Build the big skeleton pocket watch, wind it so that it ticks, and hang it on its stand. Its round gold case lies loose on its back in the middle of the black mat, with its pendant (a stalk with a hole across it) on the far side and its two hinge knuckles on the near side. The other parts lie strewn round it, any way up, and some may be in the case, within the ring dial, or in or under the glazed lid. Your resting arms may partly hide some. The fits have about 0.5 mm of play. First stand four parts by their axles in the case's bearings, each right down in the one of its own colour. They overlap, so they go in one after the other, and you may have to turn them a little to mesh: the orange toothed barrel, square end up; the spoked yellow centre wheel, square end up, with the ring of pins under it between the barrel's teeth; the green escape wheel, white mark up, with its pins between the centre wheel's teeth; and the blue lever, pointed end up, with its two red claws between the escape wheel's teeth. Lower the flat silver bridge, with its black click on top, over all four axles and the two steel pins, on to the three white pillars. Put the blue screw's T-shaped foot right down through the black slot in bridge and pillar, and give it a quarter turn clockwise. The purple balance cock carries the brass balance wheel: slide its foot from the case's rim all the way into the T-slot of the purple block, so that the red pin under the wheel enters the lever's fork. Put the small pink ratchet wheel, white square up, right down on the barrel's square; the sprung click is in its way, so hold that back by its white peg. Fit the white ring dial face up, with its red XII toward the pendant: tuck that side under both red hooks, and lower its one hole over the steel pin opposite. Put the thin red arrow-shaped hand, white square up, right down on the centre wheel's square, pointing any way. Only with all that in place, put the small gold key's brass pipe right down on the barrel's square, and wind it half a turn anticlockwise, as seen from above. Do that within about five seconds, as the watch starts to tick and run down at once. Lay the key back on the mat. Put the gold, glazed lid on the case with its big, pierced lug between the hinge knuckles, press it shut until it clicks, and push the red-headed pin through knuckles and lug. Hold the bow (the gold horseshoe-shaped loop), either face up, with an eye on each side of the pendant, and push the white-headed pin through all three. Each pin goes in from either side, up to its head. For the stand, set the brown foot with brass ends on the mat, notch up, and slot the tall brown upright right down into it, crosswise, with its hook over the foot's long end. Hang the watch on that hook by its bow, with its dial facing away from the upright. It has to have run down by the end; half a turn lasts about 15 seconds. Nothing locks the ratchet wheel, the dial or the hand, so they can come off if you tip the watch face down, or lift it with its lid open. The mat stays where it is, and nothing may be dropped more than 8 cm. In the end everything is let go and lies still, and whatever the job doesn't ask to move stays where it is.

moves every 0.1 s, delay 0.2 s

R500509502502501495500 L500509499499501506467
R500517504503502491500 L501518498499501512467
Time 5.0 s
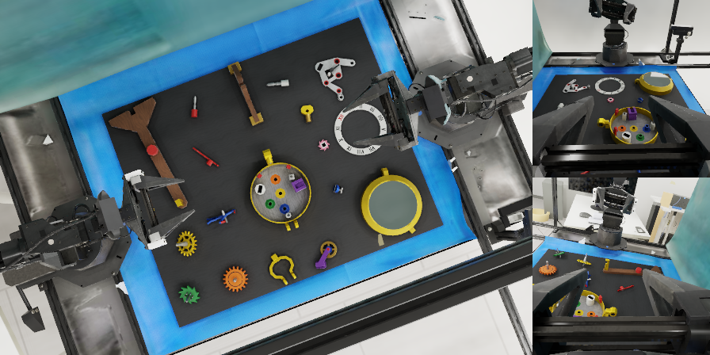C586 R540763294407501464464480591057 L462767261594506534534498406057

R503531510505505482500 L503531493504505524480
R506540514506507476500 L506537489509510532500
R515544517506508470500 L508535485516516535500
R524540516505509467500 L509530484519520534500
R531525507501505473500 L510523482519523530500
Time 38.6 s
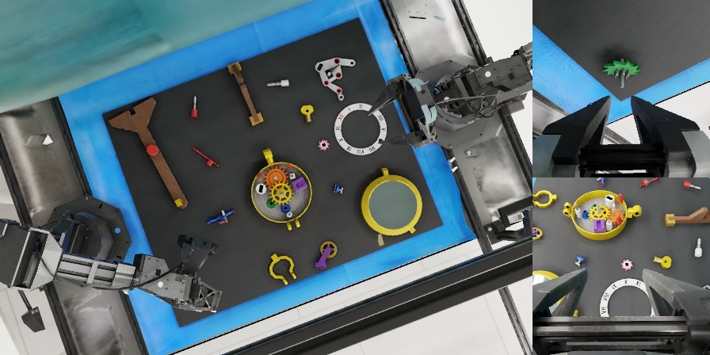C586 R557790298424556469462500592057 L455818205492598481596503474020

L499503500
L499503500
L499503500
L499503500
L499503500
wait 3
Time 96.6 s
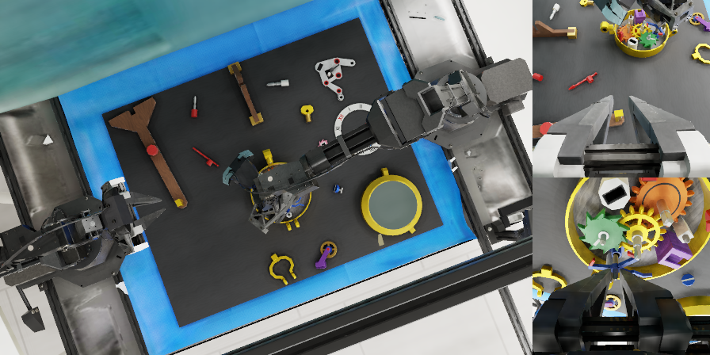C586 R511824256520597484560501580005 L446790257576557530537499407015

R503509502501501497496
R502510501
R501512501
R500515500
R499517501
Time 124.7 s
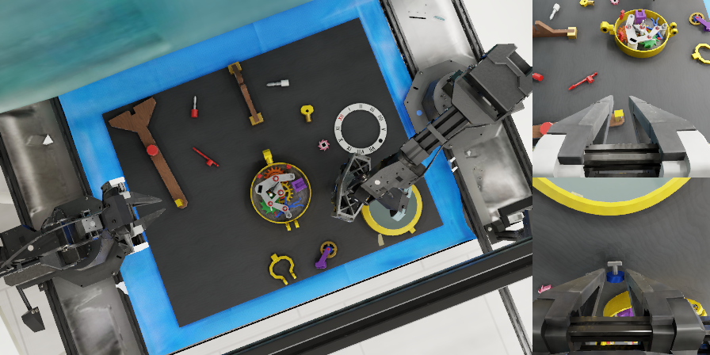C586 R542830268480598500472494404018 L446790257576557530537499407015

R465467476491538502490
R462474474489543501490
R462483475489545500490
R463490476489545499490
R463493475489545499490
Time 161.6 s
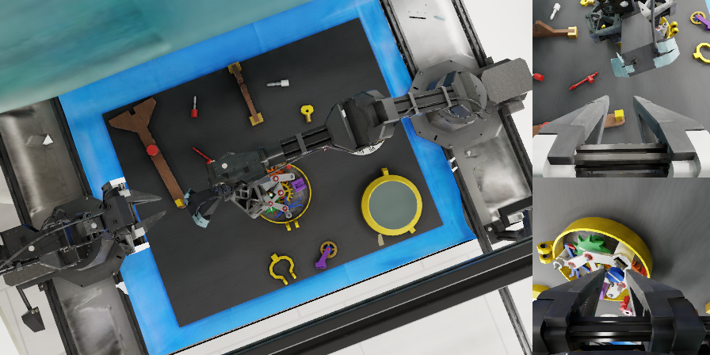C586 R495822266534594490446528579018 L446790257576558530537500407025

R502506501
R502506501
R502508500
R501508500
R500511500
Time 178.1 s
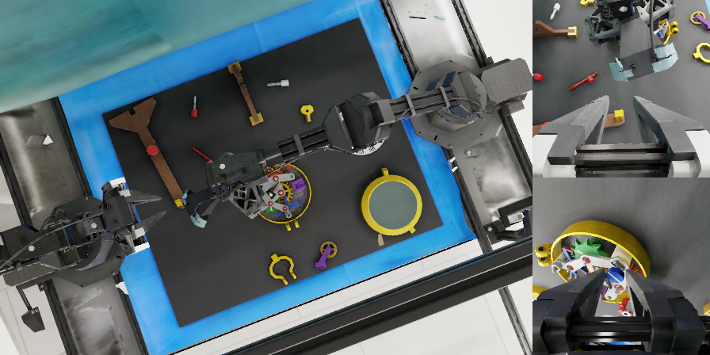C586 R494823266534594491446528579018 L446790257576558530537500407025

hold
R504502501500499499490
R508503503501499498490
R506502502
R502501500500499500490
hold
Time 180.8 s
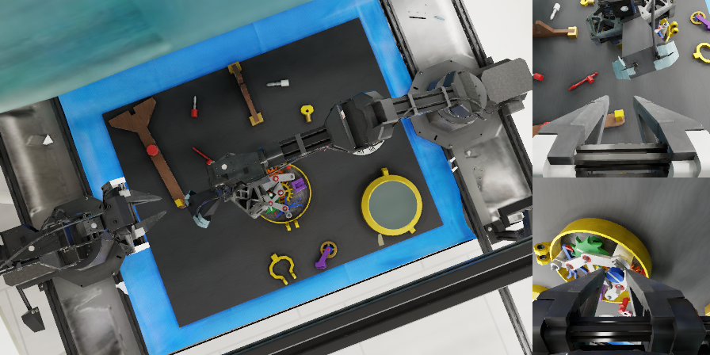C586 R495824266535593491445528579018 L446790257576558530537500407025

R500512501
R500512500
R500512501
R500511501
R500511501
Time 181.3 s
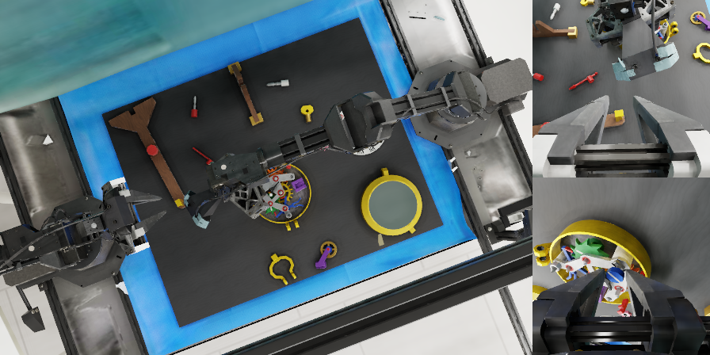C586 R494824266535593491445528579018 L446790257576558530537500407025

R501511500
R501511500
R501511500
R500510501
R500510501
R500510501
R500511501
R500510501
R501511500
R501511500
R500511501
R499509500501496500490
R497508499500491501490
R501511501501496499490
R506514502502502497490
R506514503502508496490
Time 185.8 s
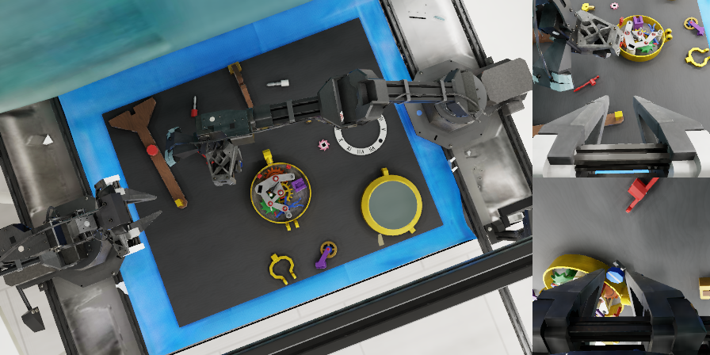C586 R480827286521593472512526596018 L446778256573562528536499407025

R488515524499519500490 L499502501
R494512511500509501490
R498511501500504500490
R499507499500502500490
R499503500
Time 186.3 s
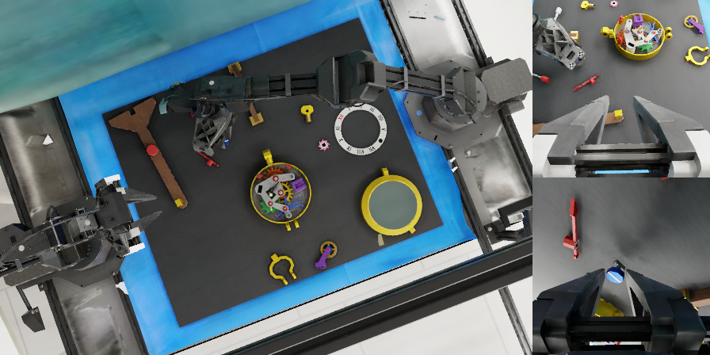C586 R474832296511593465538528588018 L446778256573562528536499407025

R500503500
R500502500
hold
hold
hold
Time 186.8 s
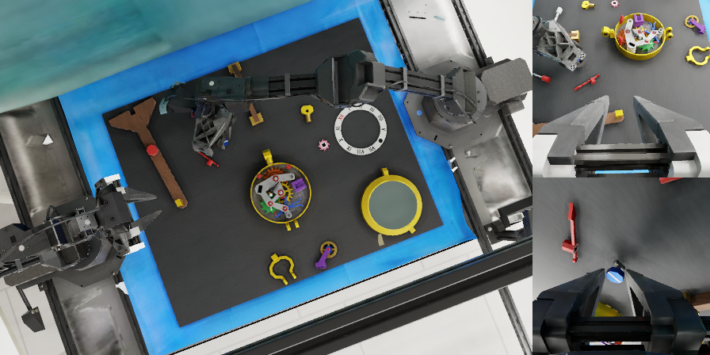C586 R473832296511593465539528588018 L445778257573563528537499407025

R499500500500501500514
R500500500500501500514
R500500500500501501512
hold
hold
R501498500
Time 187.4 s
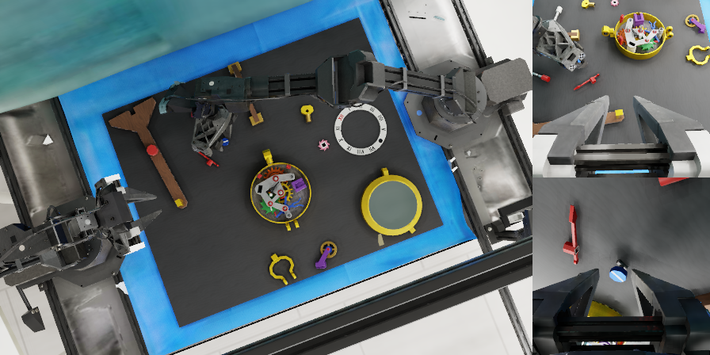C586 R473833296510593465540528587031 L445779257572563528537499407025

R501497500
R499490503
R497481506499501502500
R496471506504500504500
R493462506509500506500
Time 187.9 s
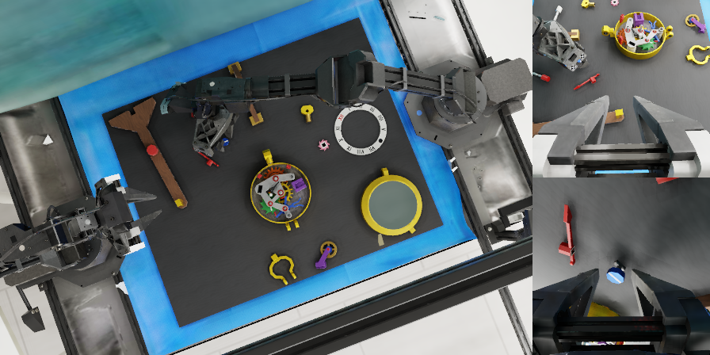C586 R474834296512593465540528587031 L445779257572563528537499407025

R498467502519500506500
R505474495528499506500
R506483489525497506500
R504490489519497505500
R499492497511499505500
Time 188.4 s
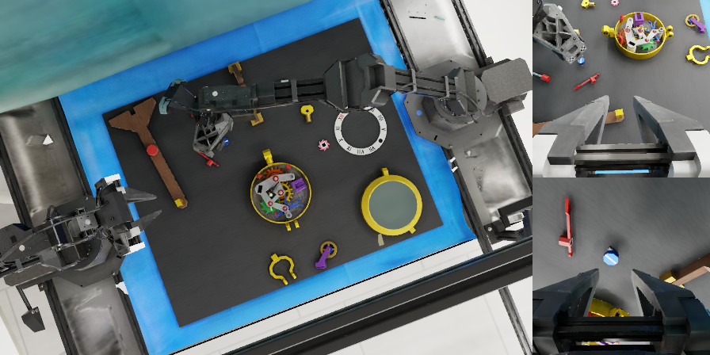C586 R475824296506599491539506592031 L445779257572563528537499407025

R495490505505501505500
R494489506502501504500
R496490504
R497492504
R497493504
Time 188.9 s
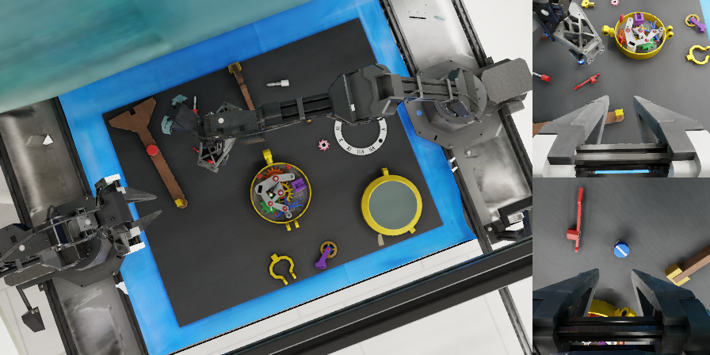C586 R475824294502600499538500593031 L445779257572563528537499407025

R497493504
R497492504
R497493504
R498495503
R499498502
R499498502
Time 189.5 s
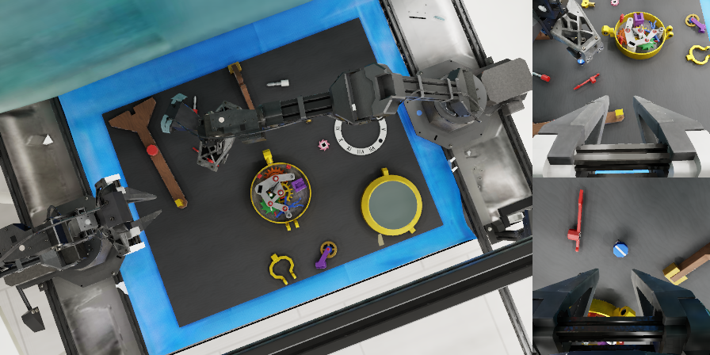C586 R475822295501600500538500593031 L445779257572563528537499407025

hold
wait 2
R496508502499500497500
R492515505496500495500
R499534505497500492500
R508549505499500490500
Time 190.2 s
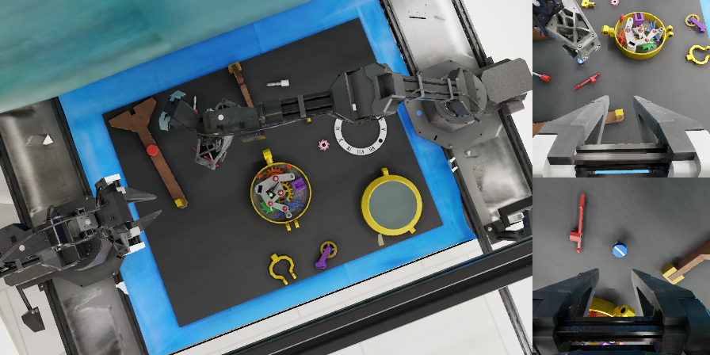C586 R473820295500600498539502592031 L445779257572563528537499407025

R509544501499499493500
R508538498500499495500
R506528497500499496500
R504520497500499497500
R504518497500499497500
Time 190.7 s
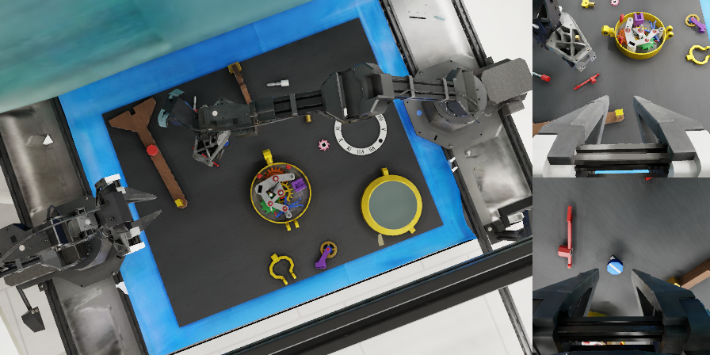C586 R473829297505600497540501592031 L445779257572563528537499407025

R505518497500499497500
R505518497500498496500
R506517497500499496500
R506517497500499496500
R505516497500499496500
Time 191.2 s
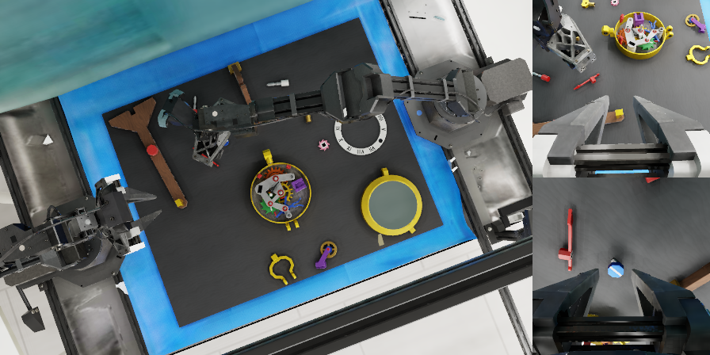C586 R472829297504600497540501592031 L445779257572563528537499407025

R504514497500499497500
R503508498
R501503499
R501502499
R501502499
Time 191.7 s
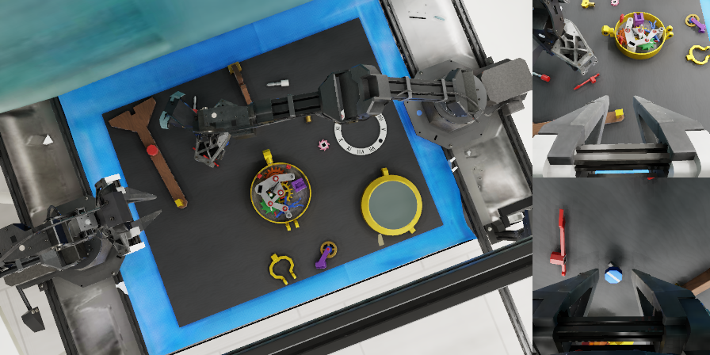C586 R473833297507600497539500592031 L445779257572563528537499407025

hold
hold
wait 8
R500500501500500500469
R501500500500500500469
R500500501500500500482
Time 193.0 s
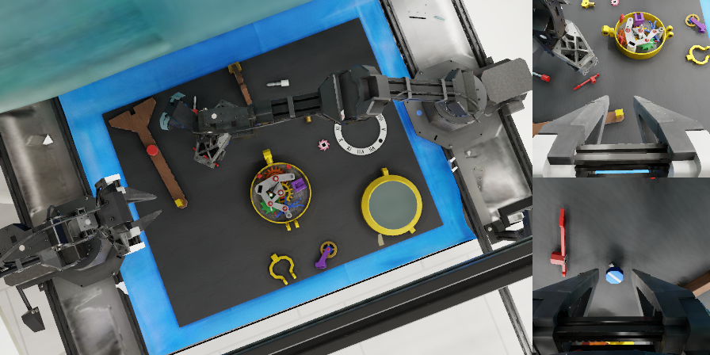C586 R474833297507600497539500592018 L445779257572563528537499407025

R500501500500500500483
R500500501500500500483
R500494501
R500488501
R500485501500500501490
R498481500
R496482500499500504490
R495482500499500504490
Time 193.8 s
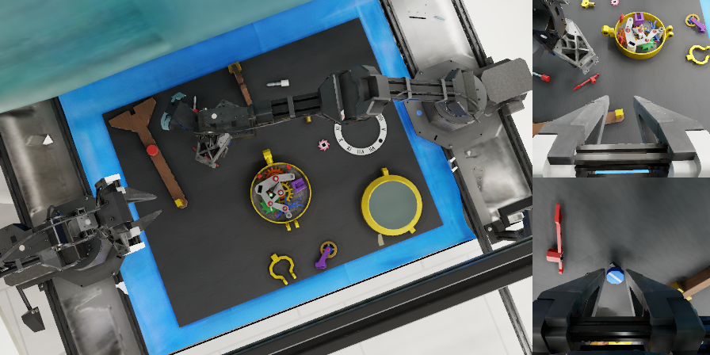C586 R475833297509600497539499592018 L445779257572563528537499407025

R495482501499500504490
R495482500500500504490
R495482500500500504490
R495482500500500504490
R496486500
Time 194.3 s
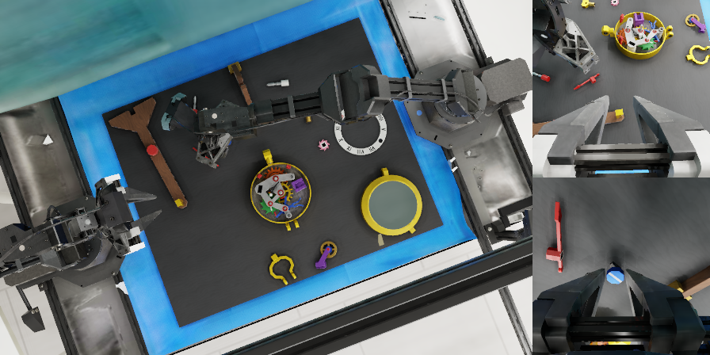C586 R475832297509600497539500592018 L445779257572563528537499407025

R497492501
R499497501
hold
hold
hold
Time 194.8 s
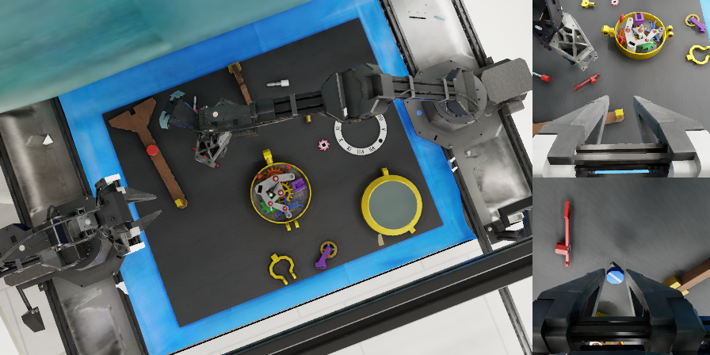C586 R474829297506600497539501592018 L445779257572563528537499407025

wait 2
R504493494500495500490
R508486486500489500490
R517479468500475503490
R525477453500464505490
R532481444500457507490
R536488444501455507490
R538497452502457506490
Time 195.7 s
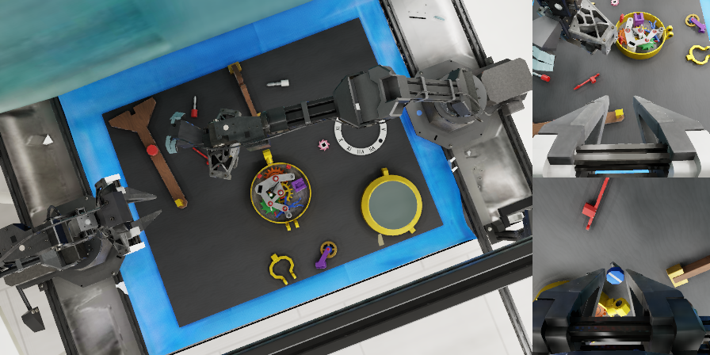C586 R481820284501600498499502600018 L445779257572563528537499407025

R537504459502460506490
R529512473501472504490
R520517484501482502490
R507513495500492501490
R500505498500497501490
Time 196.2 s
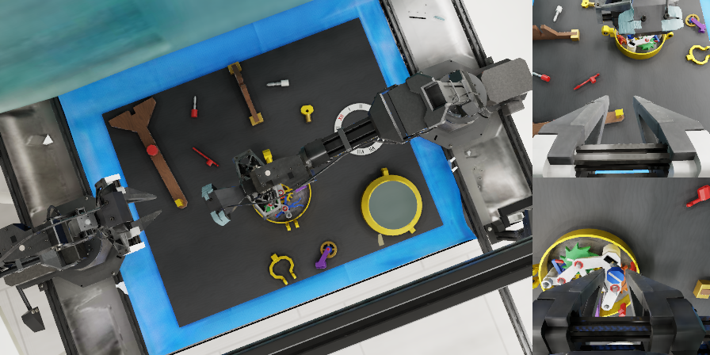C586 R495819268493600499449497586018 L445779257572563528537499407025

R499503499
R499503499
R500504500
R500504500
R500504500
R499504500
R500504500
R500504499
R500504500
R500503500
R500503500
R500503500
R500503500
R500503499
R500503499
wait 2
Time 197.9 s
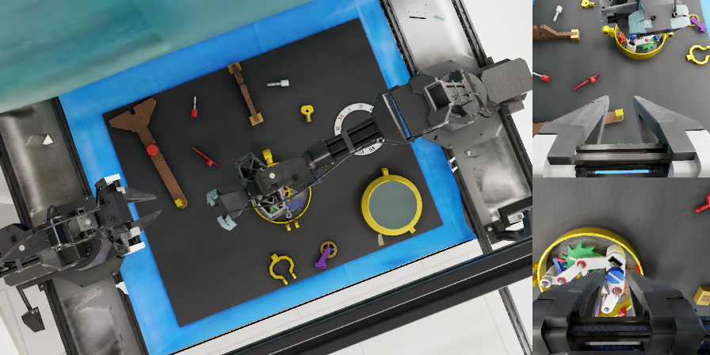C586 R495821267491600498445496584018 L445779257572563528537499407025

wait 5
R502506502
R505513503500500501490
R503510502500500502490
R501503500
hold
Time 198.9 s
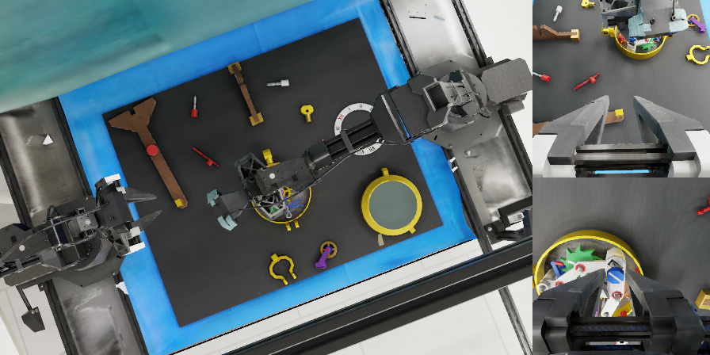C586 R495823267490599498445496584018 L445779257572563528537499407025

R501498500
hold
R501498500
R501498499
hold
hold
R501498500
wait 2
R501500500
R501501500
R502503500
R502504500
R502506500501500499490
R502507501
R502509500
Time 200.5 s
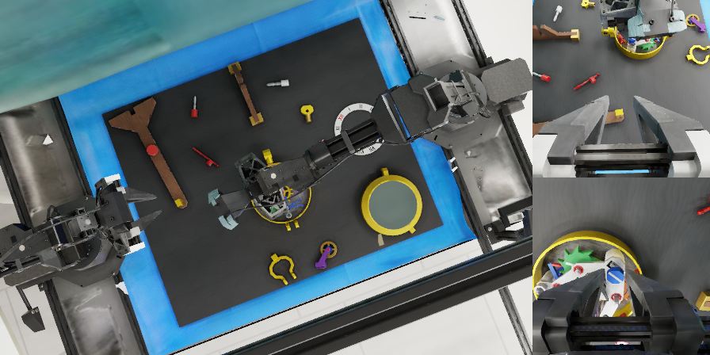C586 R495823267489599498446495584018 L445779257572563528537499407025

R501510500
R500513500
R500515499
R500515500
R501515500
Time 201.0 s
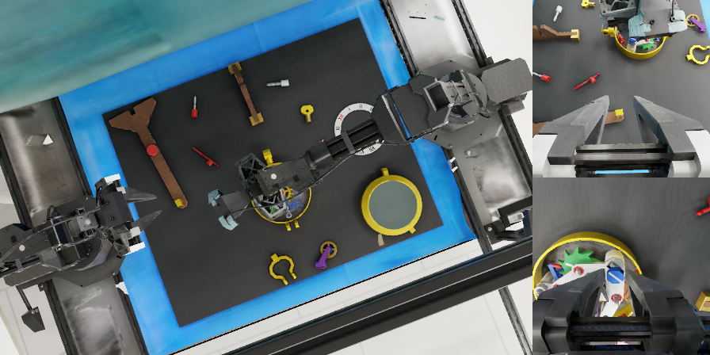C586 R495823267488599498446495584018 L445779257572563528537499407025

R500515500
R500515500
R501515500
R501515500
R501515500
R501515500
R501515501
R500515500
R500515500
R501515501
R500515500
R500511500
R501509500500500499490
R500506500
R500503500
R500500501499500500490
R500497501
R500498501
hold
R500498500
R500498501
R500498501
hold
hold
R499498501
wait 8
R502501502
R505503503501500499490
R503502501
R500500500500500500490
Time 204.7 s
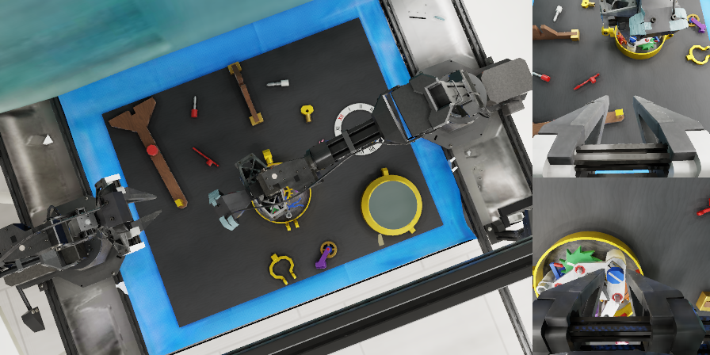C586 R496823267488599498445495584018 L445779257572563528537499407025

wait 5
R499501499
R500503500
R500504500501500499490
R501506500
R502508500
R502509500
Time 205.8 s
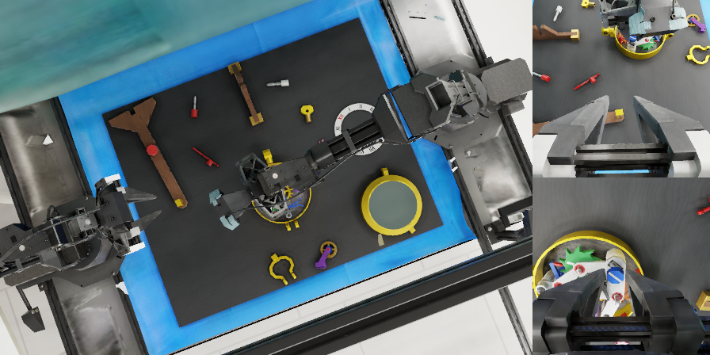C586 R496823267488599498445495584018 L445779257572563528537499407025

R501511500
R501512500
R501515499
R501517499
R501517499
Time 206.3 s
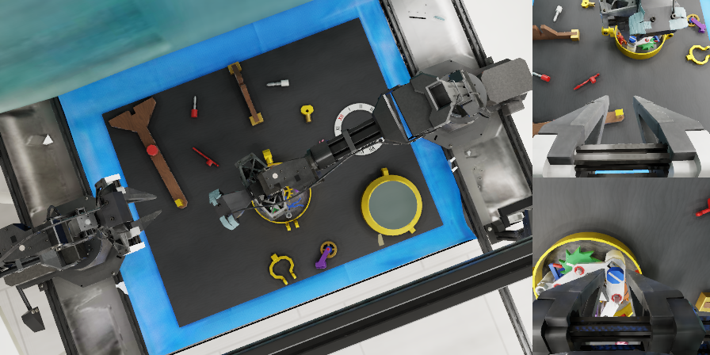C586 R495823267487599497445495584018 L445779257572563528537499407025

R502515500
R502516500
R501515500
R502516500
R502516500
R502515500
R502515500
R502515500
R502515500
R502515500
R502515500
R503516500
R502515500
R503516500501500497490
R502515500
R502512500
R501508500501500499490
R501506500
R501503499500501499490
R500500499500500500490
R500498500
R500498500
R500498499
hold
R500498499
R500498499
hold
R500498499
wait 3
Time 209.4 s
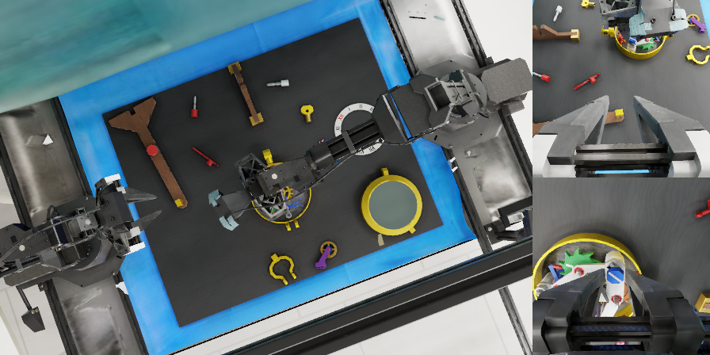C586 R495823267487599498445495584018 L445779257572563528537499407025

hold
R500498500
R500496499500500498490
R502498501501500497490
R504502501
R504506501
R503506502
R503506502
R504506501
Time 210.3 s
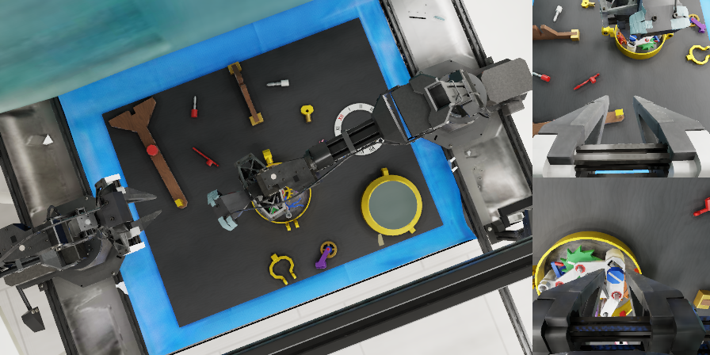C586 R495822267488599498445495584018 L445779257572563528537499407025

R503506501
R503506502
R503505501
R503505501
R502504500
R502503500
R501502500
R500502500
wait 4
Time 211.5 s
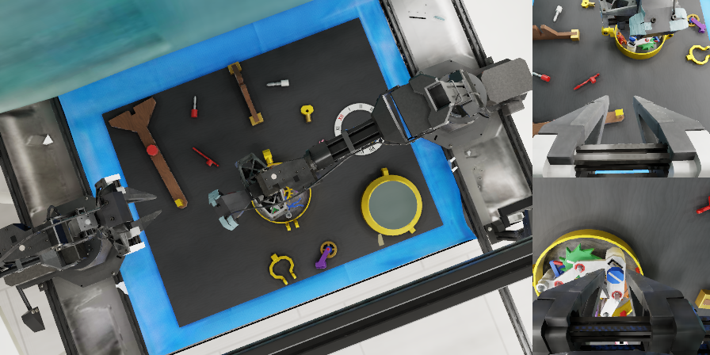C586 R495823267489599499445495584018 L445779257572563528537499407025

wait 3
R500500500
R500502499500500499490
R501504501
R500504500
R500504500
R500505500501500499490
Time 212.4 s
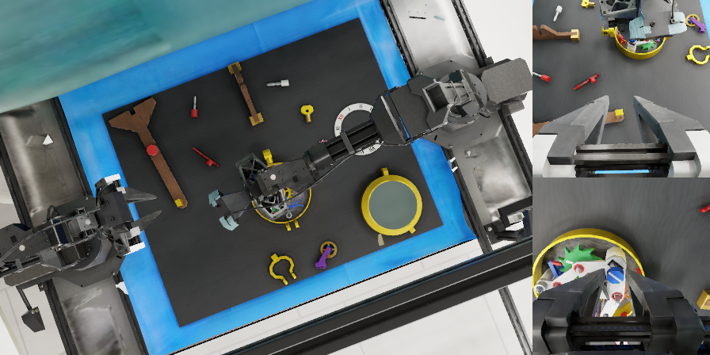C586 R496824267491600499445496583018 L445779257572563528537499407025

R500506500
R500506500
R498509500
R497510499500500501490
R498510498
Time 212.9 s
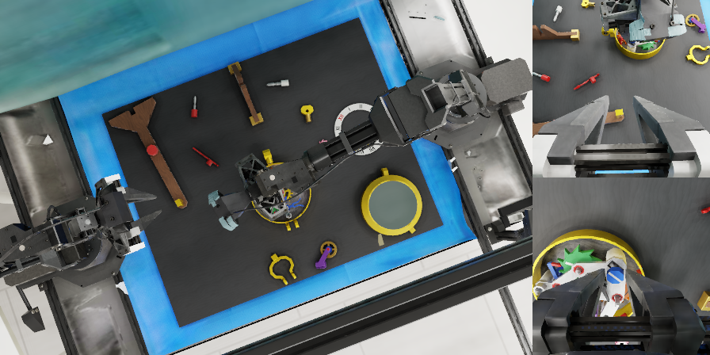C586 R496825267491600499445496583018 L445779257572563528537499407025

R498509499
R500508500
R500508500
R501508500
R501508500
R501508500
R501508500
R501508500
R501509500
R501508500
R501508501
R501509500
R503510501500496498490
R504511502500491498490
R501508500500495499490
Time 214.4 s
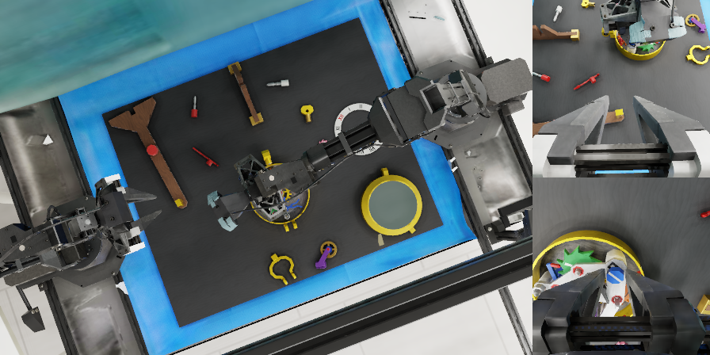C586 R495825267490599499444495583018 L445779257572563528537499407025

R497504499500502501490
R497504499500508501490
R498505499500512500490
R498504500500510500490
R498504500500508500490
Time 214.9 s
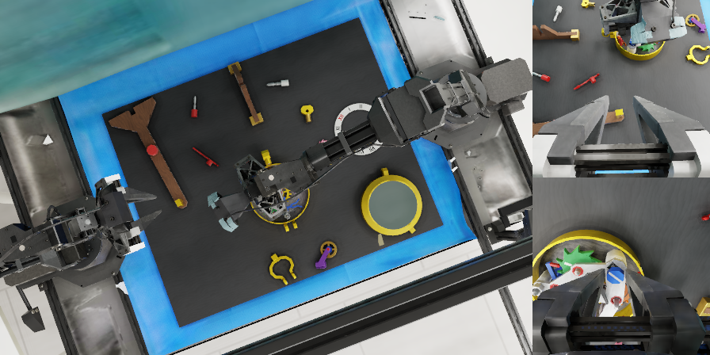C586 R495826267490599498444496583018 L445779257572563528537499407025

R502507501501501499490
R506510502501494498490
R504508501501494498490
R502506501501497499490
R502506501
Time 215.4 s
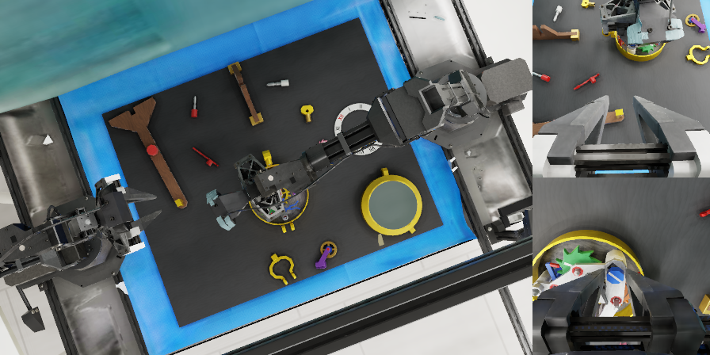C586 R494826267490599499446495584018 L445779257572563528537499407025

R502506501
R502506501
R502506501
R502506501
R502506501
R502506501
R502506501
R502506501
R502506501
R502506501
R502506501
R502506501
R502503501500500500490
R501499500
R501496500
R500493500499500501490
R500491500
R499488501499500502490
R500488500
R500489500
R500489500
R500489500
R500489500
R500489500
R499490500
R499492500
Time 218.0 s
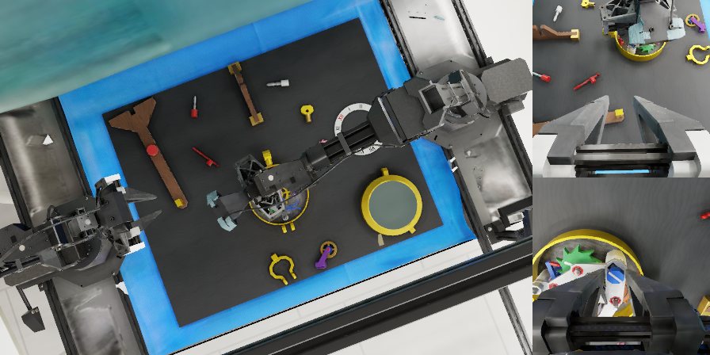C586 R495825267490599499445496583018 L445779257572563528537499407025

R499493500
R499495500
hold
R500502500
R500502500
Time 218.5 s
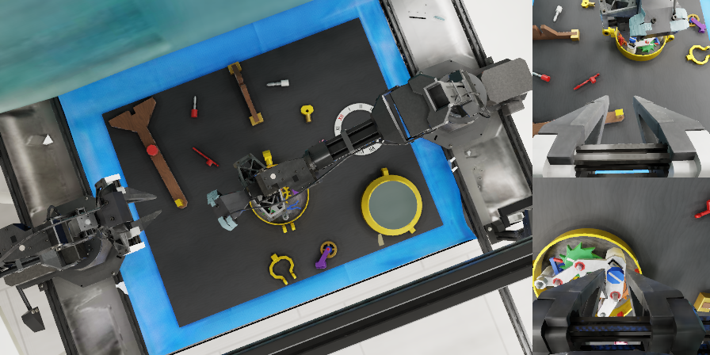C586 R494822267488599498445495583018 L445779257572563528537499407025

R500502500
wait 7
R500502500
hold
hold
R500502500
hold
R498499499501501498490
R496497498502502495490
R496498498502503493490
R498501499503503492490
R501504501502502494490
R503506502501501496490
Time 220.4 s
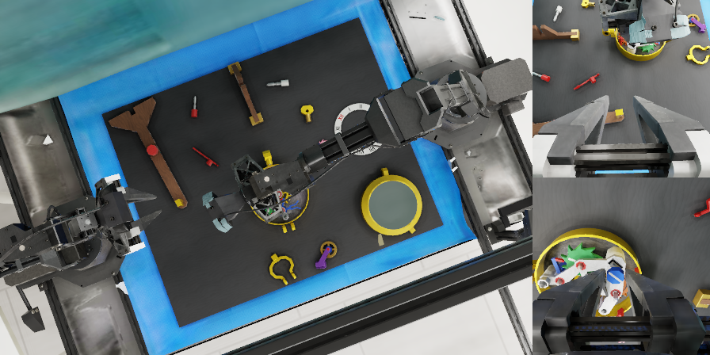C586 R494821266494600500446496584018 L445779257572563528537499407025

R502504502
R500503502
R500503502
R500503502
R499502502
R500503502
R499502501
hold
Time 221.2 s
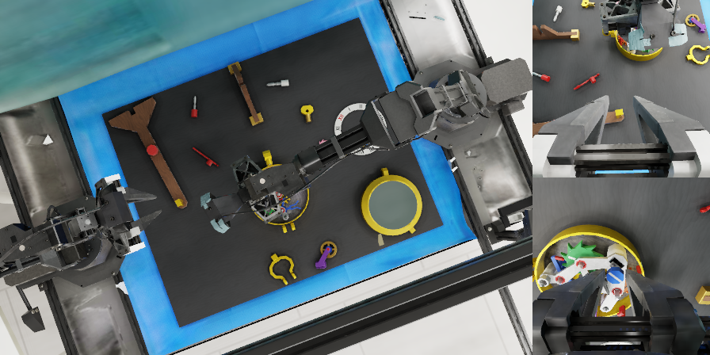C586 R495823267499600502447497585018 L445779257572563528537499407025

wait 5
R501502500
R501504500
R501505500501500499490
R502506501
R503506500
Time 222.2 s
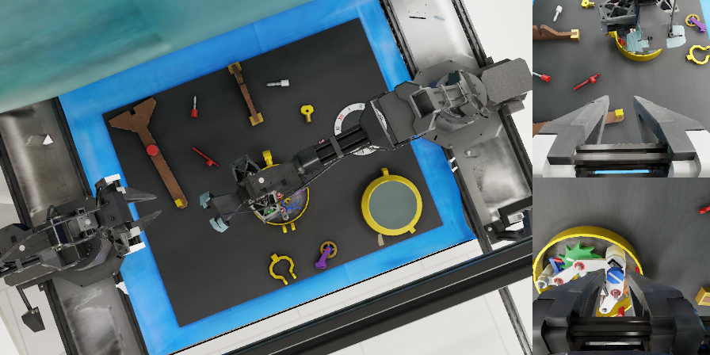C586 R494823267499600502447498585018 L445779257572563528537499407025

R502505501
R501507501
R501508500
R500510499
R500510499
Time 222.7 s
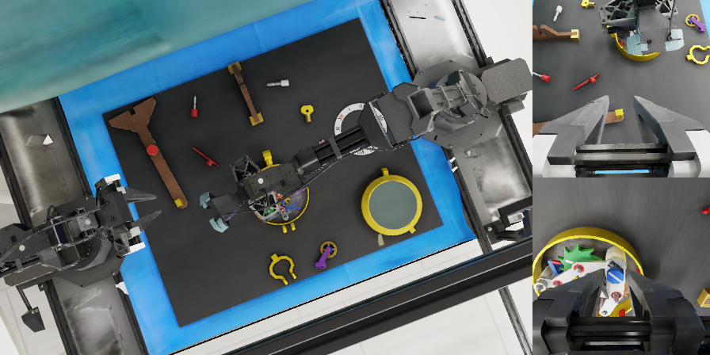C586 R494825267499600502447498585018 L445779257572563528537499407025

R500509499
R500508500
R500508500
R500508500
R500508500
R500508500
R501508500
R500508500
R500508500
R500508500
R501508500
R501508499
R500508500
R502509500501495499490
R504511501501491498490
R500508500500495500490
R497503498500501501490
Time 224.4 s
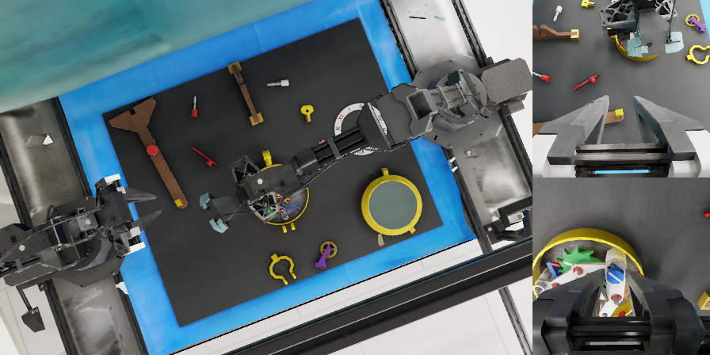C586 R494826266500600502444498583018 L445779257572563528537499407025

R497499499500507501490
R498499499500510501490
R499500500500509501490
R499500500500507501490
R502502501500499500490
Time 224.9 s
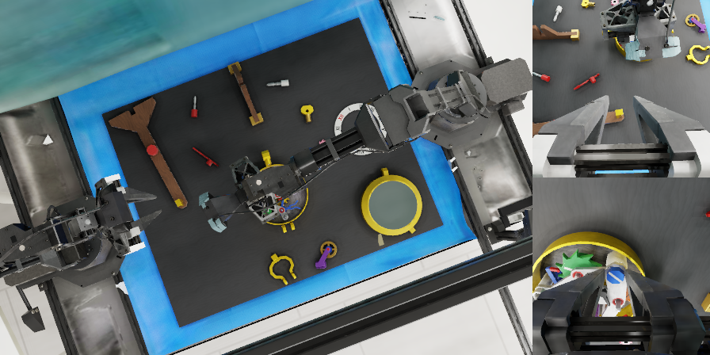C586 R494827266500600502451498587018 L445779257572563528537499407025

R505505502501492499490
R503503502501493499490
R502501501500496500490
R502501501
R502501501
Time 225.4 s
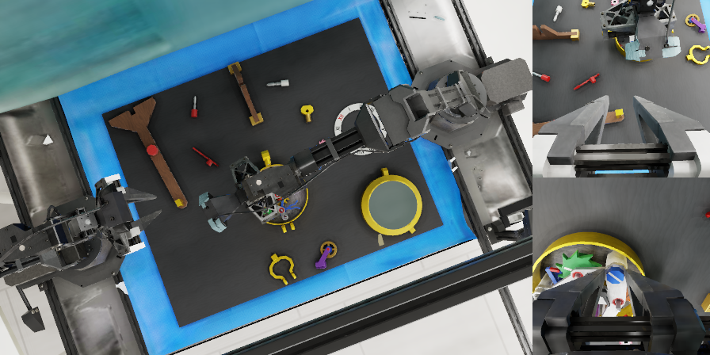C586 R494827266499600502449498586018 L445779257572563528537499407025

R502501501
R502501501
R502502501
R502502501
R502502501
R502502501
R502502501
R502502501
R502501501
R502501501
R502501501
R502501501
R500500500500509500490
R498498500500519501490
R498499500500531500490
R498499500500537500490
